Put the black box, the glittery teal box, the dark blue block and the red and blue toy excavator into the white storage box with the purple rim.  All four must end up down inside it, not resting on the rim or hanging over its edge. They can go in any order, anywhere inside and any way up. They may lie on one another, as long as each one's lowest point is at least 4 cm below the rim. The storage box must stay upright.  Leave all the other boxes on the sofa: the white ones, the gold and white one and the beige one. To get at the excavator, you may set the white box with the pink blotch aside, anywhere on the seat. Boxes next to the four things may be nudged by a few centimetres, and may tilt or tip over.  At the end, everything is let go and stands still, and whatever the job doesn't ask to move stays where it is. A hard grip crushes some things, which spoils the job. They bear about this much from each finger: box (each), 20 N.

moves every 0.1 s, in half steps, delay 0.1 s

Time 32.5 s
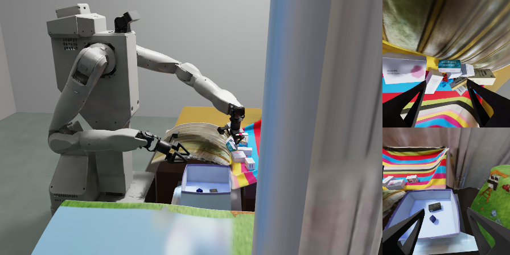C520 R495674624591539489488500401089e338660649 L562690723497593537466464587085e490605775

L497504506
L498504504
hold
hold
hold
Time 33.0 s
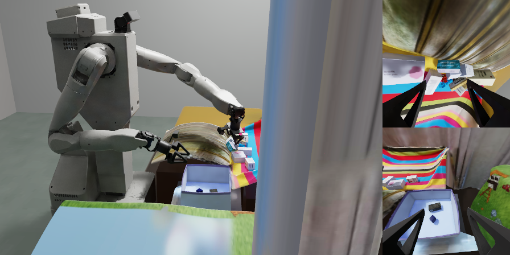C520 R495674624591539489488500401089e338660649 L561691724497593537466464587085e489606776

hold
L496520514503500501500
L493542527
L489558529
L490562534e478544502
L495550526e478542499
L491544517
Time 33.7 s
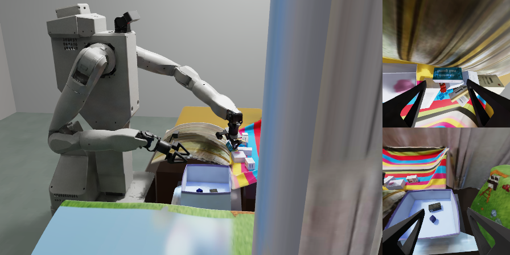C520 R495674624591539489488500401089e338660649 L560701729497592538467463587085e487610776

L493532511501500502495
L499518505501500502495
L503506501500500500494
L503500501500500500494e495508499
L503498498499500498494
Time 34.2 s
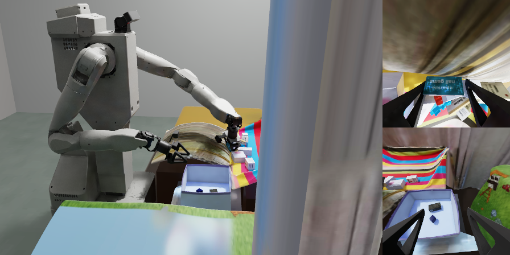C520 R495674624591539489488500401089e338660649 L559707733495592539466462586077e485614776

L501502497500500500494
L501500497500500500494
L501498497500500500494
L501498497500500500494
L502498499500500500494
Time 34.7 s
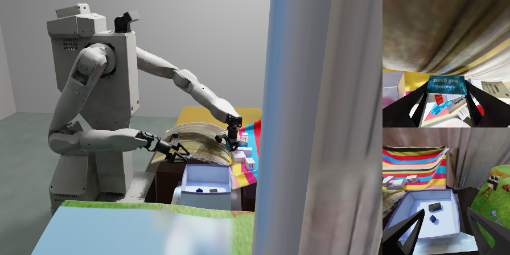C520 R495674624591539489488500401089e338660649 L559707733495592538466462586066e484615776

L502498499500500500494
L501498497500500500495
hold
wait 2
L503492501500500500507
L505486501
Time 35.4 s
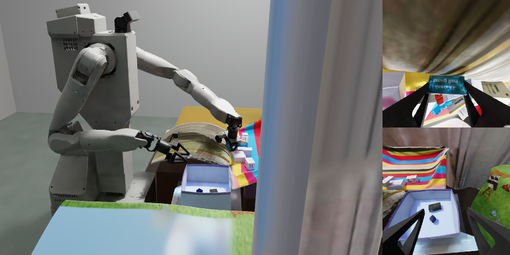C520 R495674624591539489488500401089e338660649 L559707733495592539466462586062e485615776

L505466501
L506448503
L510432497
L513428506
L509456511
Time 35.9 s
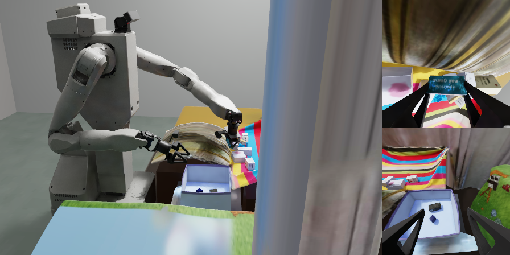C520 R495674624591539489488500401089e338660649 L558698730495592539469461587062e486612778

L506484510
L503498505
hold
hold
L484494472498496497500
L471486443497492495500
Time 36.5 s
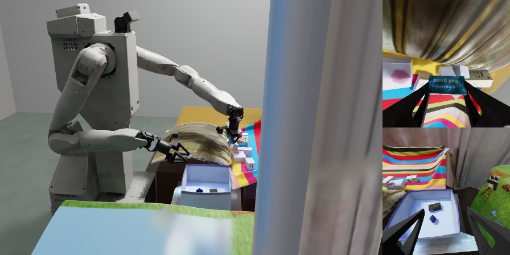C520 R495674624591539489488500401089e338660649 L560692731496592539466462586062e486610780

L453482405493490492500
L445482379488486488500
L438488360487486487500
L437498361487486487500e509504453
L436514368488482484500e506510448
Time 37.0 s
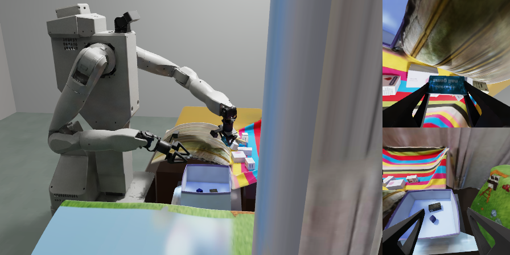C520 R495674624591539489488500401089e338660649 L549689708500595532451472583062e486612775

L439522373488482484500
L445536375486482485500
L445556379486482485500
L443588396489482486500
L448608412489482486500
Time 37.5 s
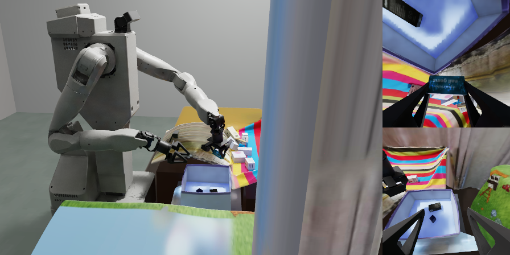C520 R495674624591539489488500401089e338660649 L536697677510597521434491575062e484619761

L461626442491482489500
L469636460492484491500
L483618482496488493500
L484598493498492497500
L492570498e464536470
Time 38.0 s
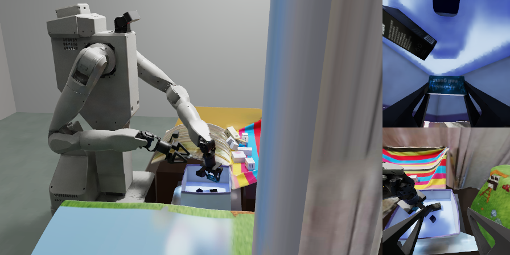C520 R495674624591539489488500401089e338660649 L529727665517597516425503566062e474634746

L499548498e473526474
L497532495
L496524493
L500510493500502500521
L499502494500502500521
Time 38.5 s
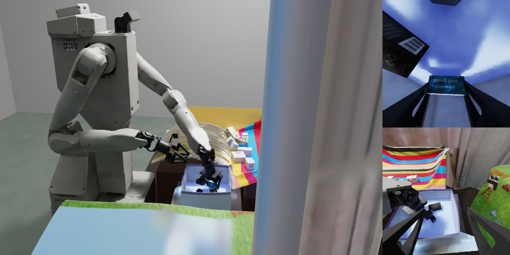C520 R495674624591539489488500401089e338660649 L529737666518597517423503564065e469638742

L501498497500500500513
hold
hold
hold
L507474500
L512452500
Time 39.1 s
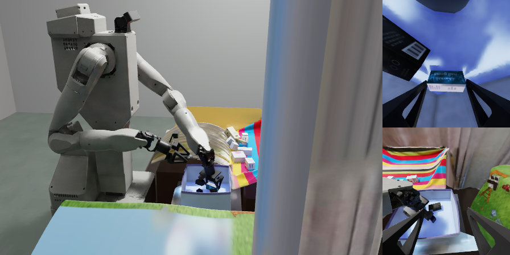C520 R495674624591539489488500401089e338660649 L528737666517597517424502565081e469638742

L511412498492490502496
L516382500483478503500
L528372523478466506486
L533376541475460508489
L549414575475456508484
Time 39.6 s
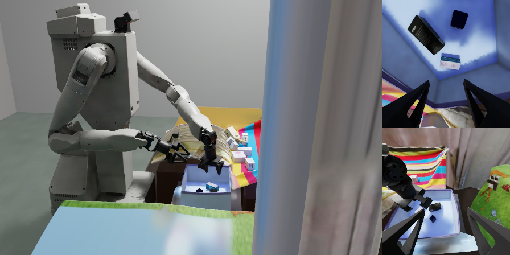C520 R495674624591539489488500401089e338660649 L529712663511599506414507551069e473634753

L564448604476454507490
L572476622481450507484e472518582
L564492625483450507490e465524570
L557500620487450510484
L560496618491452508490
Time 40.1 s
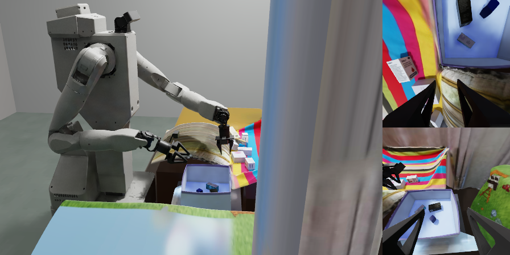C520 R495674624591539489488500401089e338660649 L548697687508599489401509508042e471634772

L571490621494454506494
L577486619496458505500
L576490620500464507500e505490513
L580490624501466506500e512486505
L572494606500476504500
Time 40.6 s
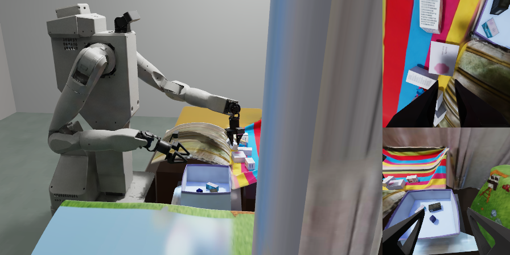C520 R495674624591539489488500401089e338660649 L566694716506599486404502472034e470633779

L561500587499484503500
L542504556499492503500
L529508537
L515504514
L504500495
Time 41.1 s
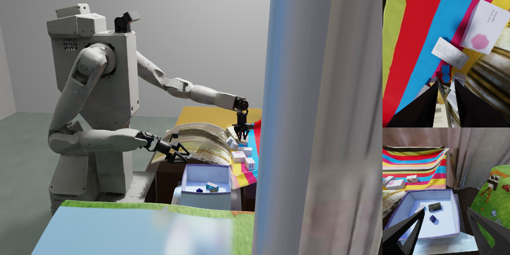C520 R495674624591539489488500401089e338660649 L577696736505599489408500461034e474629780

L500496488
L501496490
L501496495
L502496496
L501496497
